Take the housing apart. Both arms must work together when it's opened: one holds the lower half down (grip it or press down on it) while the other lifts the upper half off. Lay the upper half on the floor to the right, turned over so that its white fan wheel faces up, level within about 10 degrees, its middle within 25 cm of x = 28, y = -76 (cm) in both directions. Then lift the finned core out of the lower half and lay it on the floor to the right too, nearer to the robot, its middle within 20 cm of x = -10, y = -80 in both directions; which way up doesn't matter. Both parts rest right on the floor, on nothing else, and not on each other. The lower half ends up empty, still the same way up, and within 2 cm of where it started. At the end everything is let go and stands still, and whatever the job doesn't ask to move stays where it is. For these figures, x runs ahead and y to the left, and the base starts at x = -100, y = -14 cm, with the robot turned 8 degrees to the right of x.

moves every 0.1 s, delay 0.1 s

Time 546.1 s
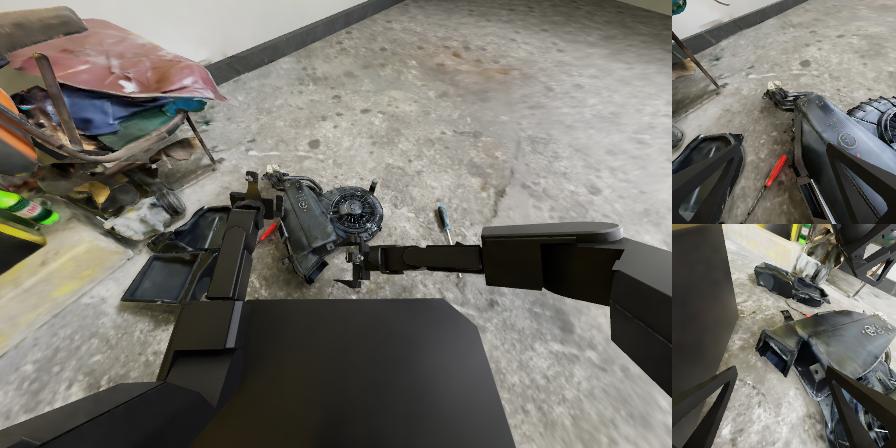C560 R500644301412546512501477597099e599571286 L442629353494553584599512500099e435605235

R500501500500500500460 L531501501493510501486
R500501500500500500460 L531498503495509501494
R500501500500500500460 L531491507497509501500
R500502500500500500460 L537490507495511501500
R500502500500500500469 L535489507497510500500
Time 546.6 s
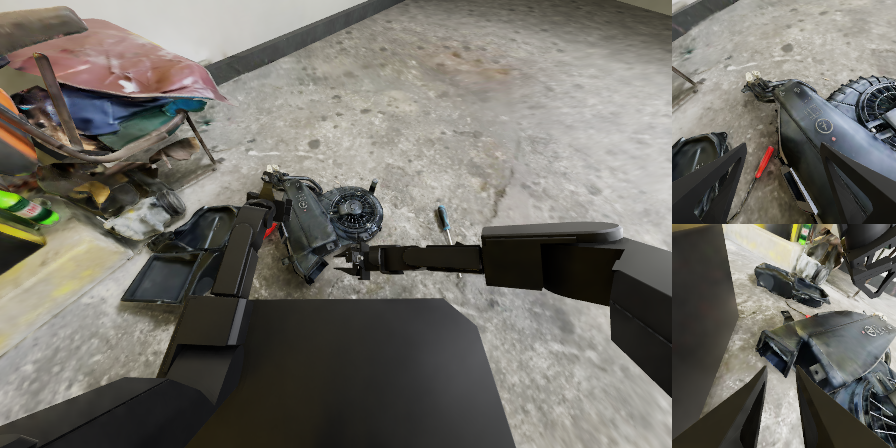C560 R500644301412546512501477597021e599571286 L454633351504564576598513484084e435605238

R499508501500500500488 L535489508498509499500
R497515501 L539493505496511500500
R496517500 L537493506496510499500
R496522498 L538497506495509499507
R498524498 L542502505494510500507
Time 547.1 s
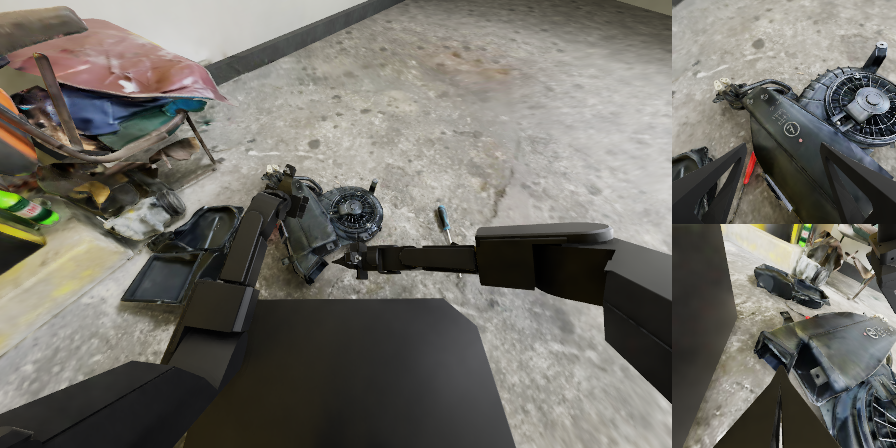C560 R498646302411544512501476597000e597572286 L468631352515572568593513466086e436604245

R498523498 L541503504495510499500
R498522497 L540504504495510498500
R498523497 L539508504494510499500
R498523496 L538508504494509500500
R498524495 L542507504494510499500
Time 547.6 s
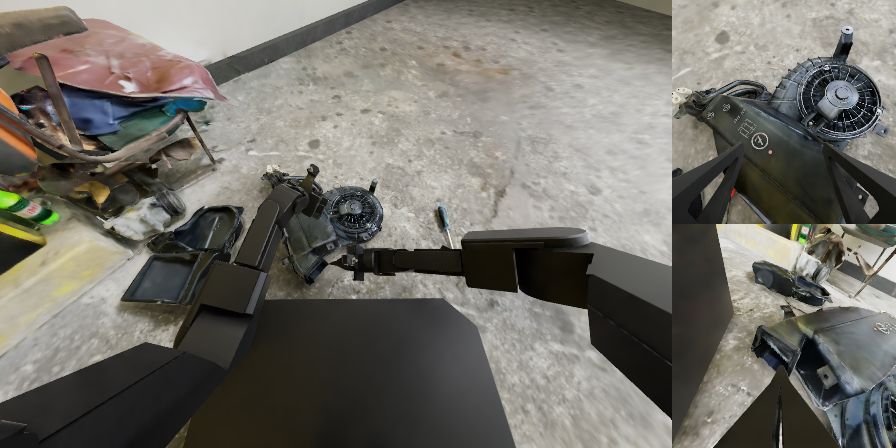C560 R496652303411544512502476597000e592576286 L483635353524579556586509450090e440602254

R498524495 L541508503494510499500
R499523495 L537508504494509500500
R500518495 L527504503497506499500
R501516496 L523502503498505499500
R500516495 L522503501497505499500
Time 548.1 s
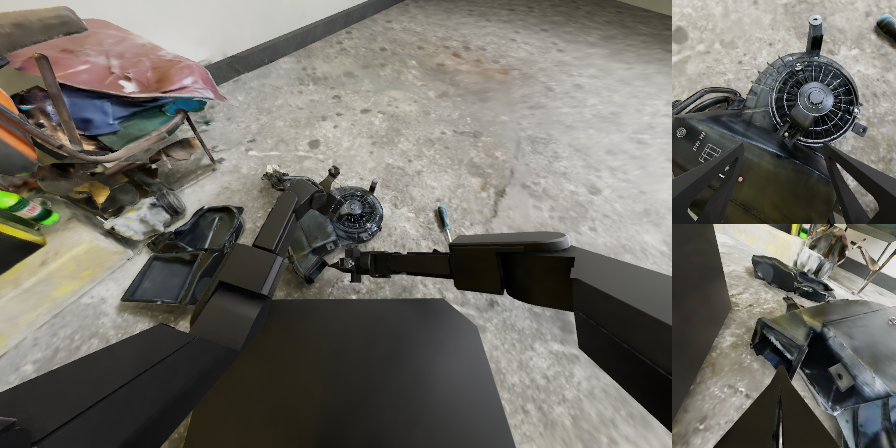C560 R495658303411544512502476597000e588579285 L496639353530584545578505438090e445600263

R499516494 L525501503497505499500
R499515493 L524499503498504499500
R500513494 L521499502499504499500e505495513
R500513495 L518499501499504499500e503495512
R499512494 L513500503499503501500
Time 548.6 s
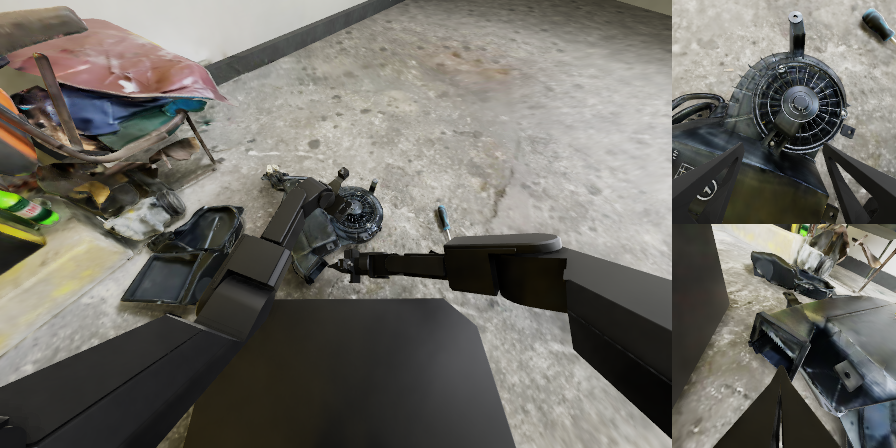C560 R495660303411544513502476597000e586580285 L503642353534586538574501432090e447598267

R499513493 L513499504499502499500
R500512493 L513499503499503499500
R500511494 L513498502
R501510494 L513496503
R500509494 L513495502
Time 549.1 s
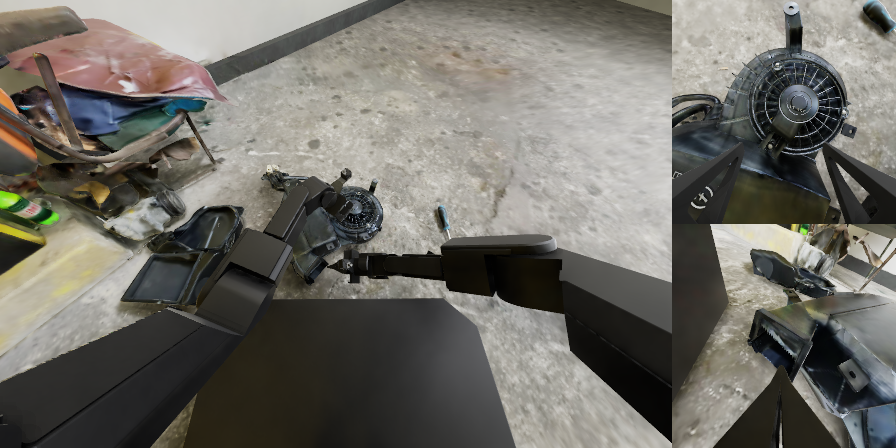C560 R494662303411544513502476597000e584581285 L504644353533588535572500431090e447596270

R500509493 L513494502
R500509493 L512494502
R500507495 L512494502
R500504498 L509495502
R501502501 L504498502
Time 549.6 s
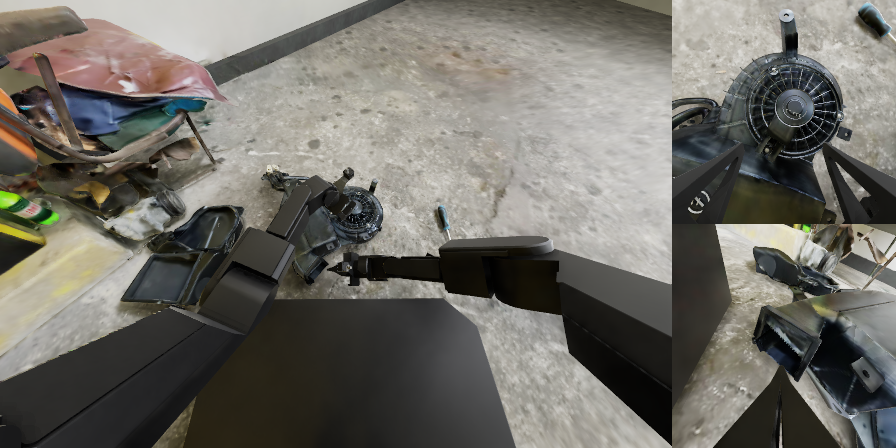C560 R494664302411545512501477597000e584581285 L506642354534587535572500430090e448596270

hold
hold
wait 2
R490511499501499500500 L511509503500501500500
R481520497 L521517506
R474524497 L524523505499502501500
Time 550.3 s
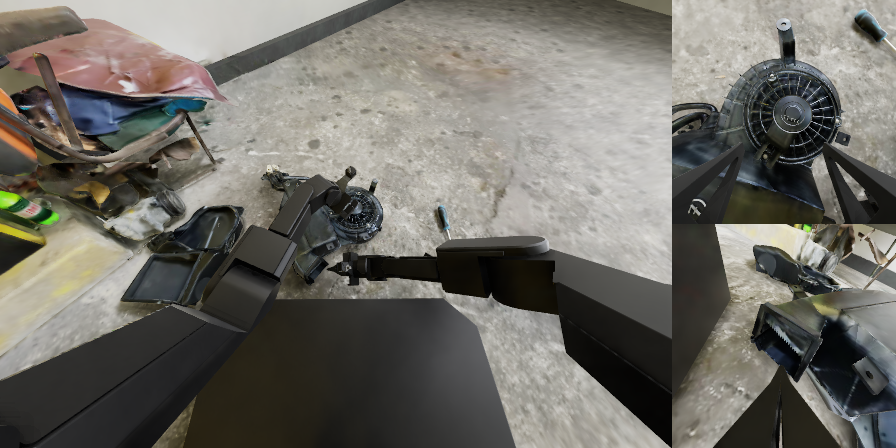C560 R491667302411545512500476597000e580583285 L511644356536586536571500429090e451595273

R478522497 L519525503498502501500
R491516503 L506521502498501502500
R497515504 L501519502498500503500
R497515503 L501517504
R493515500 L504516503e503491514
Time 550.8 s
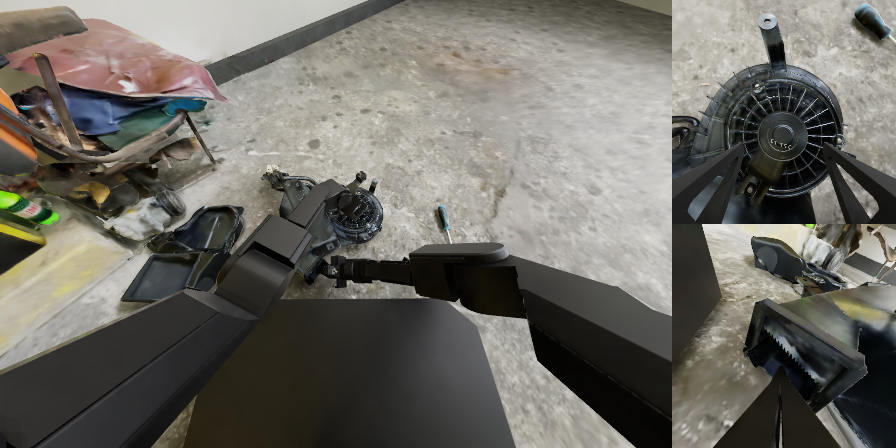C560 R484673302411544512501476597000e568587284 L517651358537586535569499428090e456591278

R494509498 L502511501e500493510
R499508499 L498511500
R502508500 L496512502
R500509499 L498511502
R497507497 L502510502
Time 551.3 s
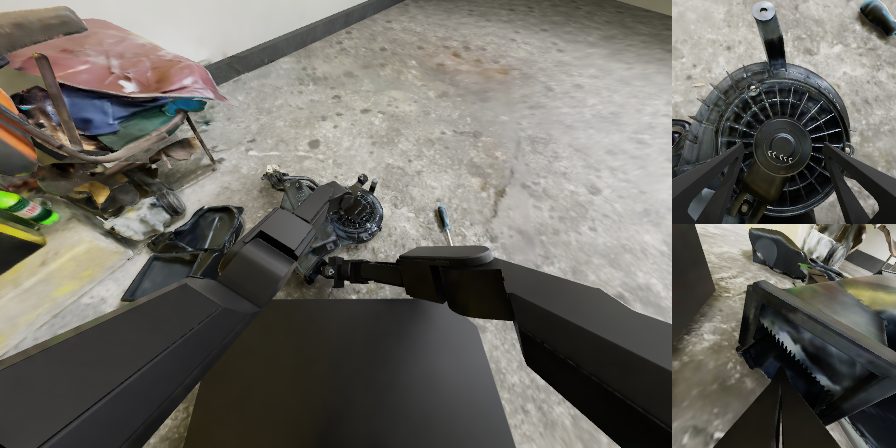C560 R482676303411545512501476597000e562588283 L518655359536587534569499428090e458588283

R497508497 L503509502
R499507498 L501510501
R500506499 L499508501
R501504498 L498506499
R501503498 L498503500500500501460
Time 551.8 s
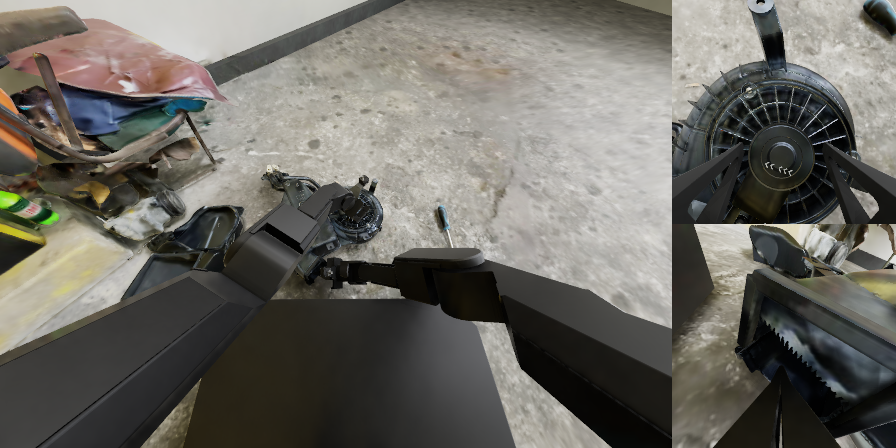C560 R481678303411545512501476597000e559589282 L520657360536587534570499428090e460585286

R501503498 L499502500501500500460
R501503498 L499502500501500500460
R501503498 L498502500500500501460
R501503498 L498503500500500501460
R501503498 L498502500501500500460
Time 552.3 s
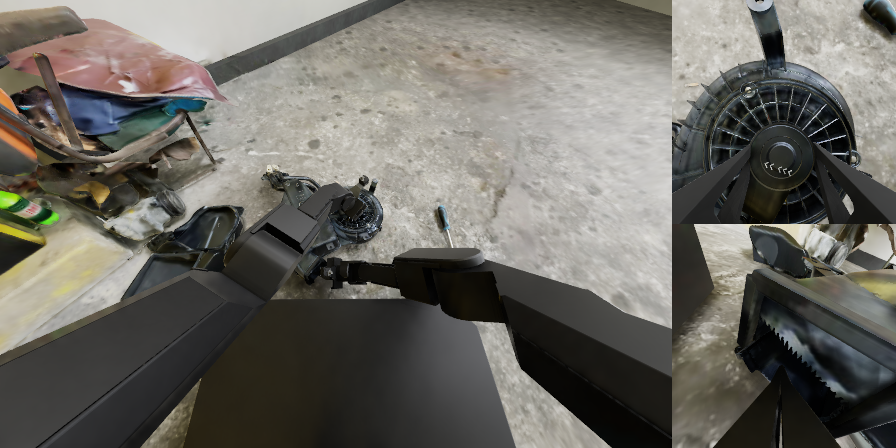C560 R481678303411545512501476597000e559589282 L520657360536587534569499428065e460585286

R500503498 L499502500
R501503498 L498502501
R501503499 L498501501
R500503498 L498502500
R500503498 L498501501
R500502498 L498501502
R500502499 L498501501
R500502498 L498502500
R500502498 L498502500
R500502498 L498501501
R500502498 L498501501
R500502498 L498501502
R500505498 L499498502
R500508498 L499497502500500499490
R500508499 L499494502
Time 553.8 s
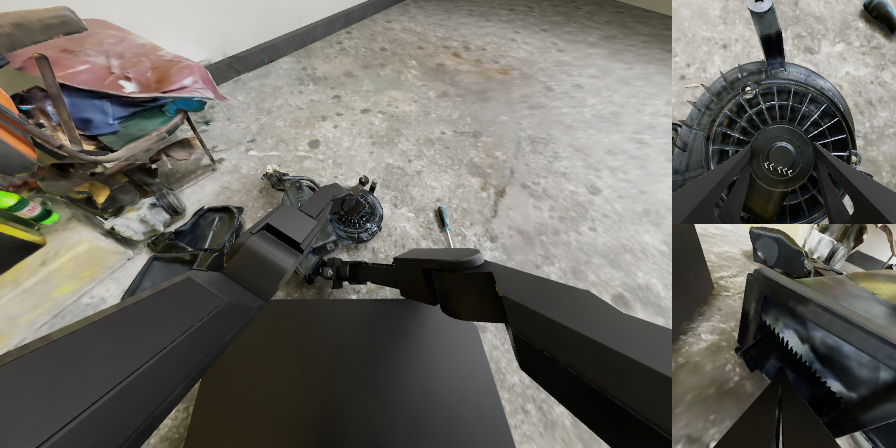C560 R481678303411543512501476597000e559589282 L520658360536587534569499428065e460586285

R500507499 L500491503501500497490
R501507499 L502487504501500495490
R503507499 L502484505501500494490
R503507499 L501480505501500492490
R505507500 L500475507502499490490
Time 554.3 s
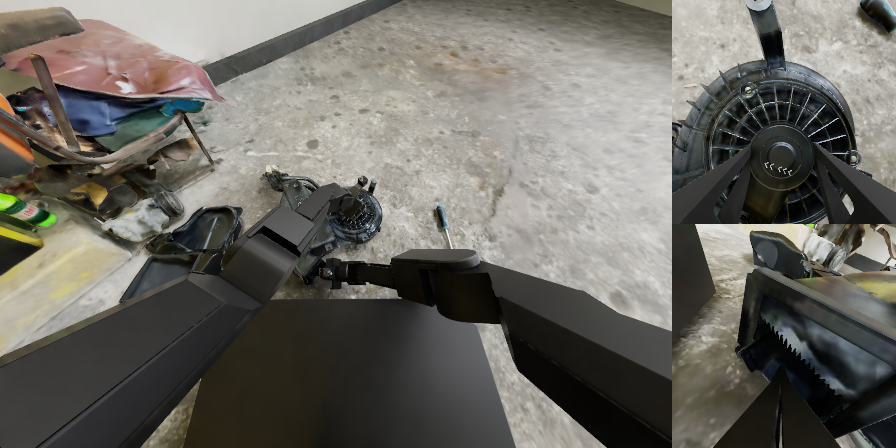C561 R480677300410542510500476597000e558589279 L519656357537587533569498428065e459586282

R506507501 L501473508503498489490
R507508501 L501474509503498490490e485502499
R506507501 L500479508502499492490e486500501
R506507501 L502484506503501495490
R506507501 L500484509503499495490
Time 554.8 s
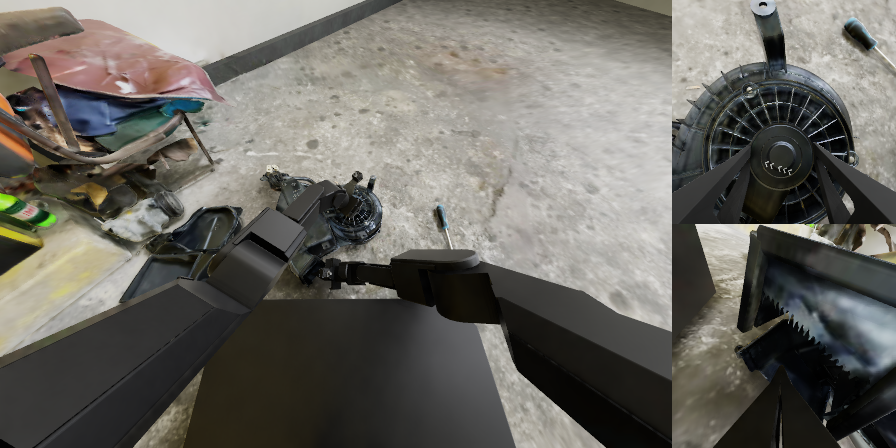C561 R480677299410542510500476597000e558589279 L517651356544583533569492428065e453588279

R506507501 L502480508503500494490
R506507501 L502478509503500493490
R506507501 L502476510503499492490
R506507501 L503478511503499493490
R506507501 L504481510503499494490
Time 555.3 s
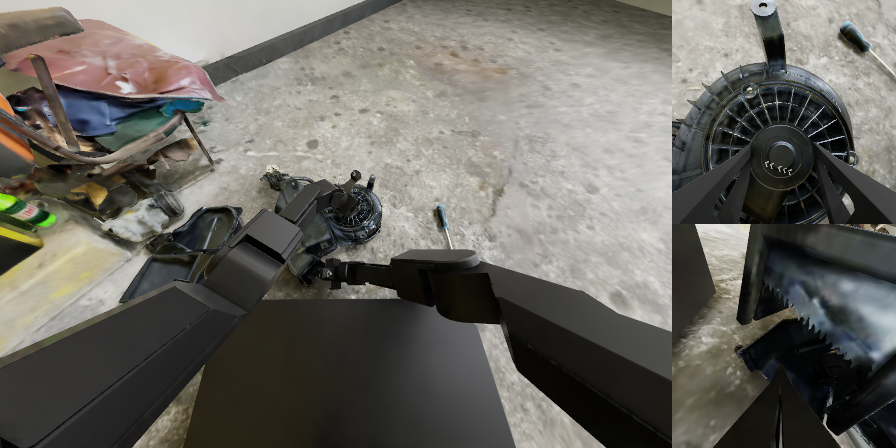C561 R480677299410542510500476597000e558589279 L516649356546582533569490428065e452588278

R507507501 L504484509503499495490
R506507501 L504484509503499495490
R506507501 L503484509503499495490
R506507501 L503484510503499495490
R506507501 L504486508503499496490
R506507501 L502491506502500498490
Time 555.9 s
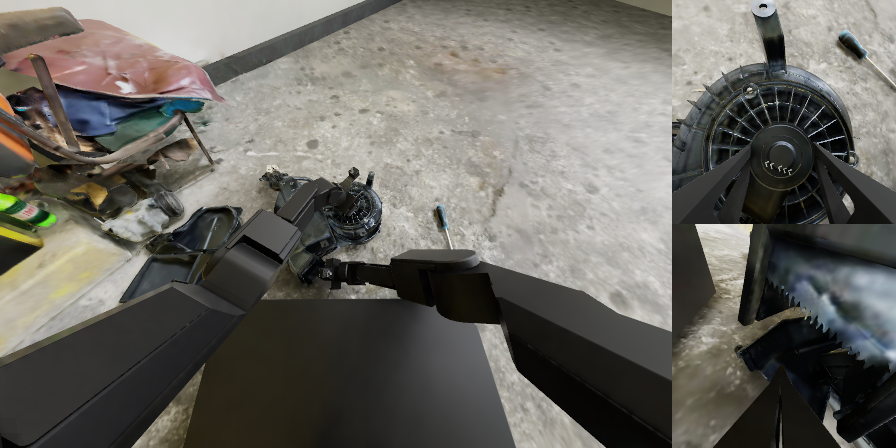C561 R480677299410542510500476597000e558589279 L516647357548581534570489429065e451588278

R507507501 L503492505e497498504
R506507501 L503493505
R507507501 L504495504
R506507501 L504497502
R506507501 L504497502
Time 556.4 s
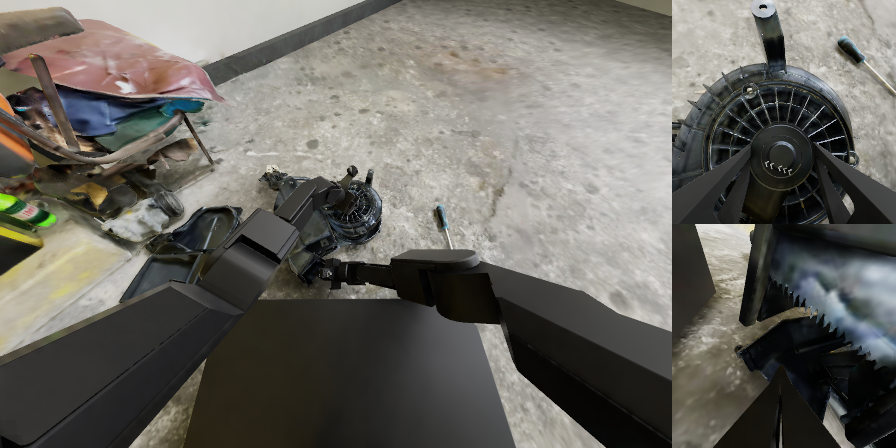C561 R480677299410542510500476597000e558589279 L515646358549580535570488430065e449588278

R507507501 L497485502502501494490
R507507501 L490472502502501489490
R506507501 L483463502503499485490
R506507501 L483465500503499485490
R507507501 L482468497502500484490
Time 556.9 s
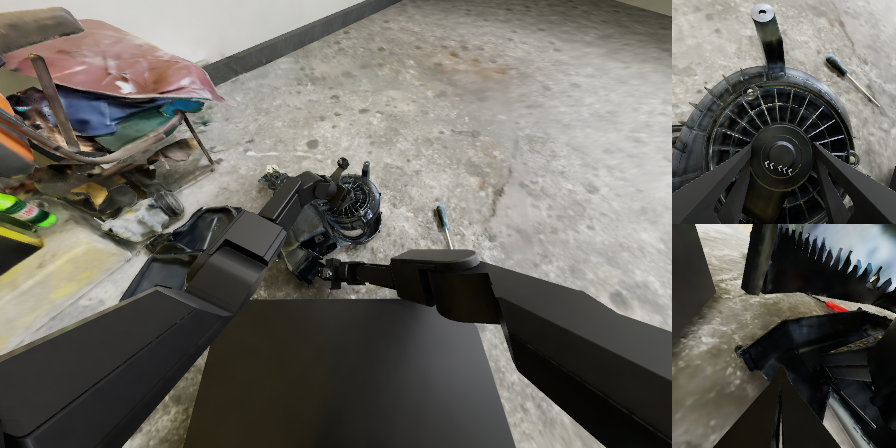C561 R480677299410542510500476597000e558589279 L510636359560571536567480428065e443589276

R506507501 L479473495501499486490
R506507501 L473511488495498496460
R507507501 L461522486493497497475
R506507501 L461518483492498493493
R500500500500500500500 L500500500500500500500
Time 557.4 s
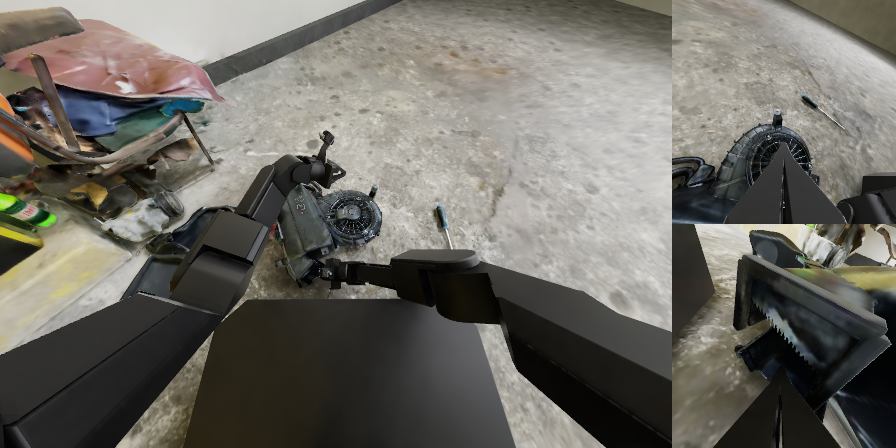C561 R480677300410542510500476597000e558589279 L508612360578548540558471424000e437589273

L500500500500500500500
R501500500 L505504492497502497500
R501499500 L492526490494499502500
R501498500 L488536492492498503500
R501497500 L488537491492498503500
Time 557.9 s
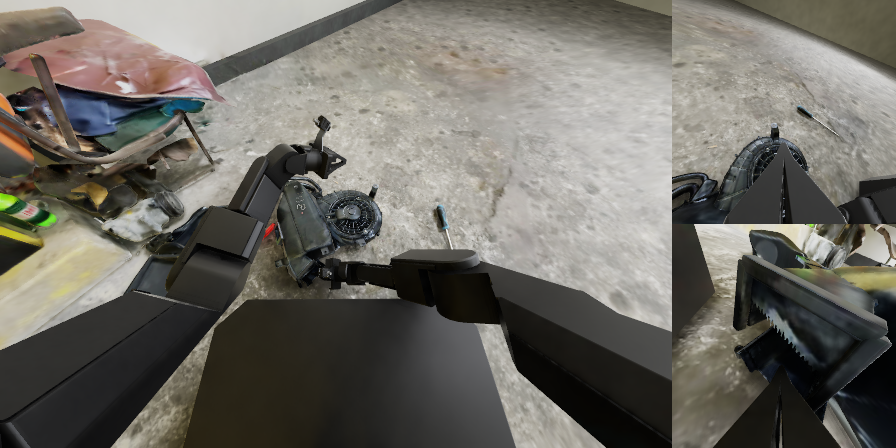C561 R480677300410543511500476597000e558589279 L509602362581542541554474420000e436589274

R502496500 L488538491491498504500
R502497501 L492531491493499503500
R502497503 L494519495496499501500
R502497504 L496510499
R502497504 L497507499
